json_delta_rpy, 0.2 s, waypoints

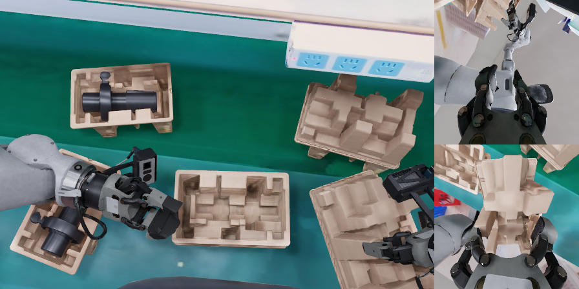R 316 -274 264, 22 33 -92, 45 -87 -20, 108. L 297 86 318, -20 -98 7, 57 -5 82, 32. Camera 186 2 1042, 31 4 -95, 12 -99 0

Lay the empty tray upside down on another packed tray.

{"right": {"position": {"x": -10.0, "y": -20.8, "z": -12.9}, "rotation": {"roll": -6.1, "pitch": 1.9, "yaw": -1.6}, "grip": 0.84}, "left": {"position": {"x": 0.0, "y": -0.3, "z": 0.1}, "rotation": {"roll": 0.0, "pitch": 0.0, "yaw": 0.1}}}
